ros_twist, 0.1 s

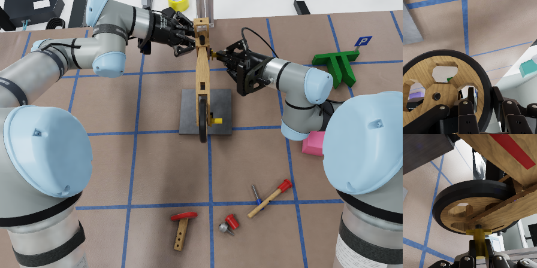R 720 -50 160, 63 70 -33, 45 1 89, 14. L 775 10 169, 15 -83 -54, 97 1 24, 24. Camera 179 -17 801, 41 4 -91, -2 -100 -6

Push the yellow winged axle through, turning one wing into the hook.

right_twist: {linear: {x: 0.000, y: 0.011, z: -0.001}, angular: {x: 0.00, y: 0.00, z: 0.00}}
right_gripper: {position: 0.000}
left_twist: {linear: {x: 0.000, y: 0.000, z: 0.000}, angular: {x: 0.00, y: 0.00, z: 0.00}}
left_gripper: {position: 0.024}
